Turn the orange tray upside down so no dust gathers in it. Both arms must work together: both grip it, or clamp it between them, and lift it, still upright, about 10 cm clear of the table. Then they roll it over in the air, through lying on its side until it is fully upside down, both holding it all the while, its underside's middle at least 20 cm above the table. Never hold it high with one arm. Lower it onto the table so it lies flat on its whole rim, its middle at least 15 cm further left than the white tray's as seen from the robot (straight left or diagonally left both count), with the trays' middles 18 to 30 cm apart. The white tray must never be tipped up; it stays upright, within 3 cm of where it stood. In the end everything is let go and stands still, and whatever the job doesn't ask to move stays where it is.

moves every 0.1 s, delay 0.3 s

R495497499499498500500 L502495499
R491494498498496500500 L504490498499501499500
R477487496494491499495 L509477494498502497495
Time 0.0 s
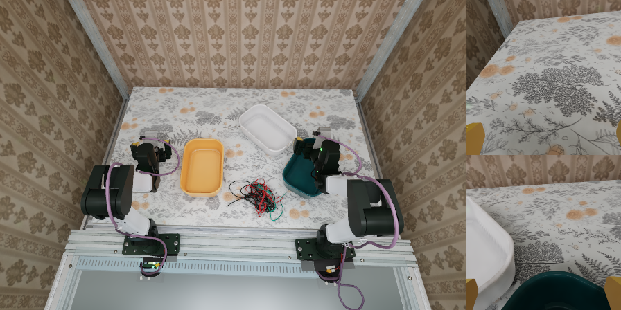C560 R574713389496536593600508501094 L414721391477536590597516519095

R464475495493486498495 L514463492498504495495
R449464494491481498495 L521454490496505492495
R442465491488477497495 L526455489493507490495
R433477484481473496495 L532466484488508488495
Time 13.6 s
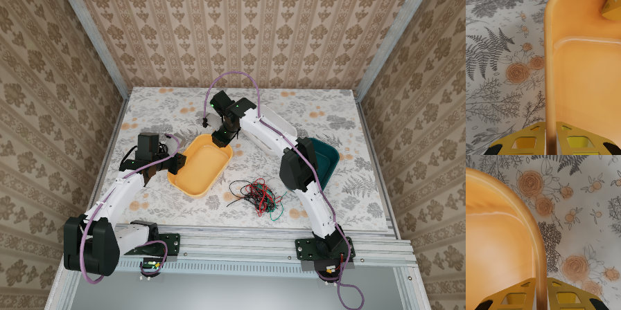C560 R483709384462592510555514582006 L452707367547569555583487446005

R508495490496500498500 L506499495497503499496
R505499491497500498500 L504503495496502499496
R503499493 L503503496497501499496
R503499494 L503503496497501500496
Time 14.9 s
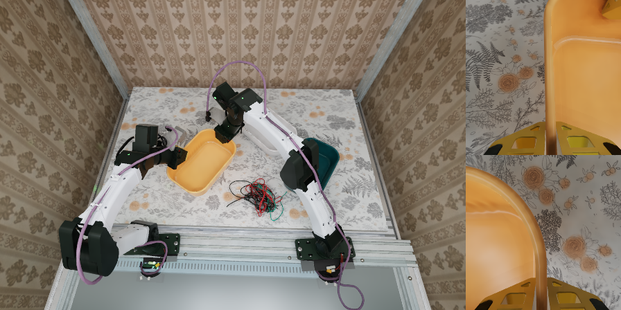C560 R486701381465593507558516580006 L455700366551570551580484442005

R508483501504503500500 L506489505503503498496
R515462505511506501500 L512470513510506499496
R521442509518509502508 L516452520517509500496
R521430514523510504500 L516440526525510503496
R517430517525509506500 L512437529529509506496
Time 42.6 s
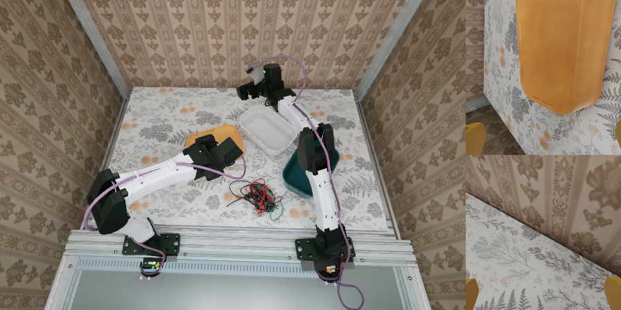C560 R513699451450546574583501555094 L477699364486572568527569433094

done
